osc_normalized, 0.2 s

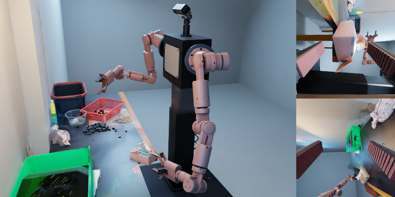R 516 -234 289, 64 74 -19, -8 -18 -98, 81. L 319 337 36, 36 -93 -11, 1 -11 99, 80. Base. Camera 729 1534 852, -29 -89 -34, -95 31 0

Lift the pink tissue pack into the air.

[-0.005, 0.011, -0.003, 0.024, 0.014, -0.002, -1.00, 0.002, -0.003, -0.013, -0.016, 0.014, 0.014, -0.99, 0.000, 0.000, 0.000]
